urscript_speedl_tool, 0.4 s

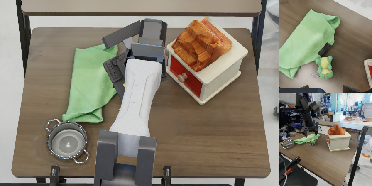R -7 972 569, -26 87 43, 86 0 52, 71. Camera 1056, 0 87 50, 100 0 0

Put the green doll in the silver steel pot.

speedl(in_tool([0.044, 0.002, 0.073, -0.06, 0.02, 0.10]), a=5)
rq_move(13)
